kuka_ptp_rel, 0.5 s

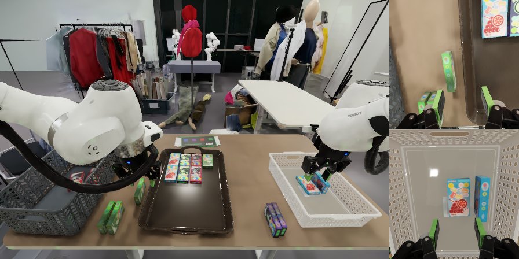R joints 2 -17 -4 -152 -1 141 -2, 428 -429 77, 9 0 -100, 3 -100 0, 58. L joints -17 -18 -17 -150 3 141 -34, 382 173 95, 17 0 -99, -1 -100 0, 58. Camera -17 0 532, 86 0 -51, 1 -100 0

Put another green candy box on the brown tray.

R: PTP_REL {A1 0.06, A2 -0.01, A3 -0.07, A4 -0.01, A5 -0.02, A6 0.02, A7 -0.01}
R: GRIP(58.1)
L: PTP_REL {A1 -1.80, A2 6.48, A3 5.20, A4 -0.99, A5 -8.91, A6 11.48, A7 8.70}
L: GRIP(57.8)
